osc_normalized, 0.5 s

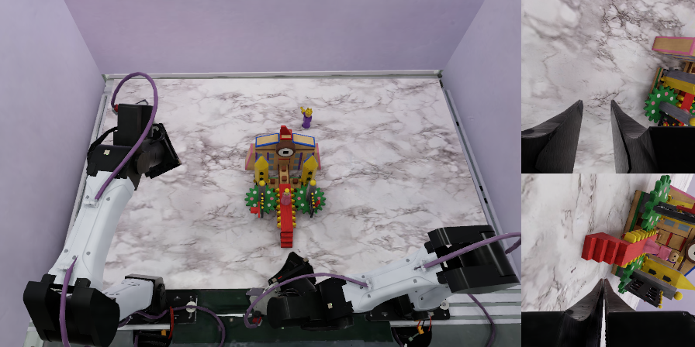R 103 -28 64, 71 40 -58, 52 27 81, 0. L 295 253 200, 63 -8 -77, 27 -91 31, 25. Camera -166 52 944, 50 -1 -87, -1 -100 0

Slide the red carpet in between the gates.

[0.069, 0.017, -0.084, 0.002, -0.022, 0.031, 1.00, 0.001, 0.005, 0.004, 0.001, 0.001, 0.007, 0.39]
